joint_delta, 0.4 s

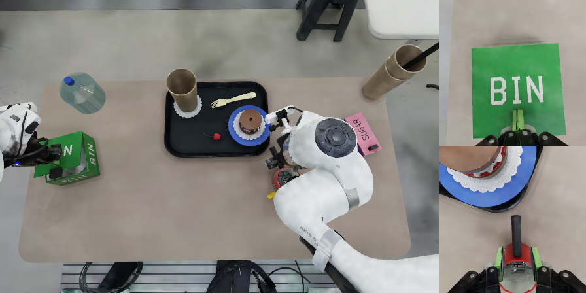R joints 10 -4 14 -134 0 137 3, 477 -193 102, 11 4 -99, 39 -92 0, 40. L joints 9 -12 -3 -135 -1 123 -8, 466 452 135, 0 0 -100, 26 -97 0, 0. Camera 314 -17 875, 25 1 -97, -1 -100 -1

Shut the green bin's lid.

R500500500500500500500499 L496496497438500562493500
